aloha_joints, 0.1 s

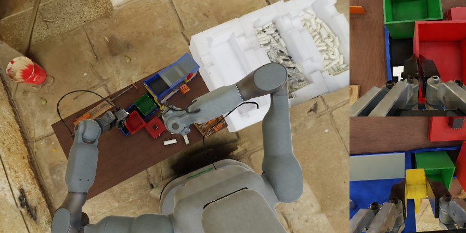R joints 33 72 -80 109 -26 9 -67, 422 50 358, 32 10 -94, -31 95 -1, 24. L joints 10 -26 40 -88 -26 22 56, 474 232 280, 12 -50 -86, -97 -23 0, 3. Camera 275 58 1493, 8 -4 -100, -38 -92 0
[0.179, -0.460, 0.690, -1.541, -0.456, 0.389, 0.980, 0.03, 0.568, 1.257, -1.390, 1.901, -0.457, 0.160, -1.167, 0.24]

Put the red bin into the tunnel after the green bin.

[0.165, -0.502, 0.689, -1.491, -0.450, 0.414, 0.973, 0.00, 0.568, 1.257, -1.390, 1.901, -0.457, 0.160, -1.167, 0.00]
